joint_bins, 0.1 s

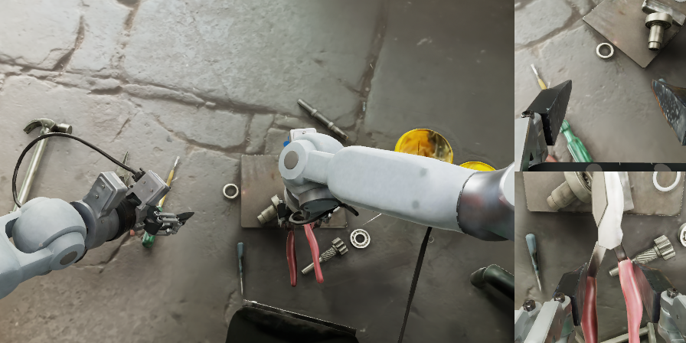R joints 16 81 -97 73 149 -29 42, 436 -6 121, 0 0 -100, 33 -94 0, 41. L joints 56 -27 20 -101 -54 18 -2, 419 219 156, 53 -38 -76, -55 -84 4, 67. Camera 109 -4 1187, 36 9 -93, 24 -97 0

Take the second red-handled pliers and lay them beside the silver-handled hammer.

120 126 143 124 130 132 144 1 127 126 130 128 131 127 129 169
